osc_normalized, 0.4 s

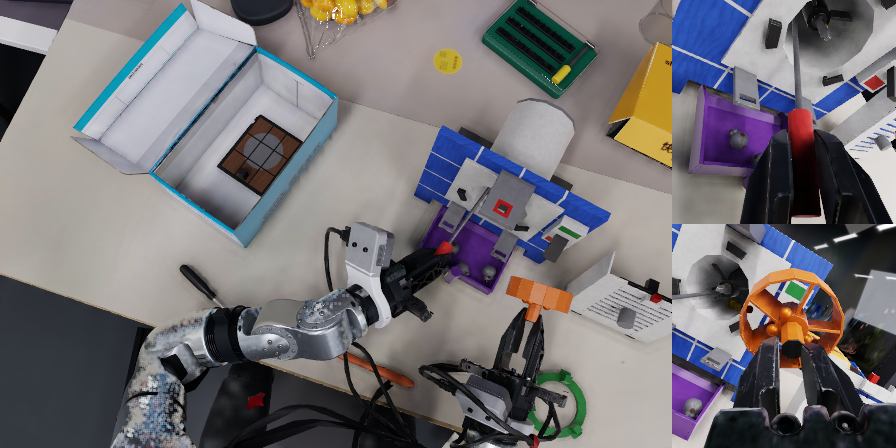R 295 -159 145, 97 7 23, -6 -85 52, 13. L 336 -40 105, 81 -53 -27, -26 -72 64, 13. Camera 140 12 807, 25 11 -96, 39 -92 0

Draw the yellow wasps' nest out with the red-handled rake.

[0.000, 0.000, 0.000, 0.000, 0.000, 0.000, 1.00, 0.053, -0.020, 0.026, 0.081, 0.008, 0.031, 1.00]
